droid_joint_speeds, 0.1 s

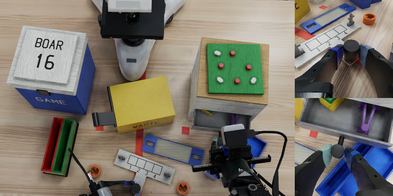R joints -12 51 -39 98 49 -24 2, 247 -186 75, 71 13 -69, 18 -98 -1, 19. L joints 1 -23 54 46 2 -7 -53, 137 7 23, 46 -85 -24, -88 -48 0, 23. Camera 58 -25 903, 33 1 -94, 4 -100 0

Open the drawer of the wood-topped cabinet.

[-0.40, 0.07, 0.03, 0.19, -0.05, -0.14, 0.26, 1.00, 0.00, 0.00, 0.00, 0.00, 0.00, 0.00, 0.00, 1.00]
